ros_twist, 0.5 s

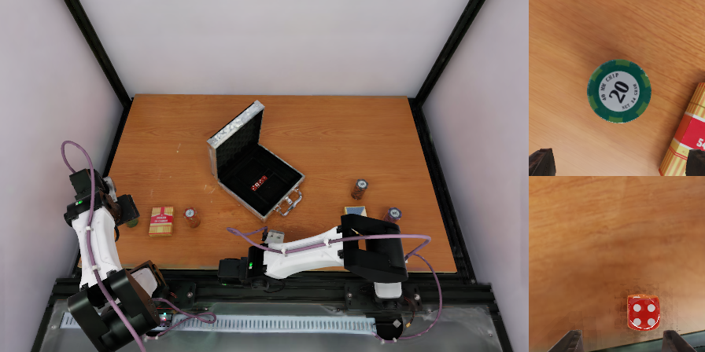R 85 4 36, 41 -7 -91, -21 -98 -2, 33. L 194 419 117, 36 19 -91, 48 -88 1, 58. Camera -175 4 934, 52 1 -85, 1 -100 -1

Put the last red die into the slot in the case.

right_twist: {linear: {x: 0.006, y: -0.003, z: -0.013}, angular: {x: 0.00, y: 0.00, z: 0.00}}
right_gripper: {position: 0.034}
left_twist: {linear: {x: 0.000, y: 0.000, z: 0.000}, angular: {x: 0.00, y: 0.00, z: 0.00}}
left_gripper: {position: 0.059}
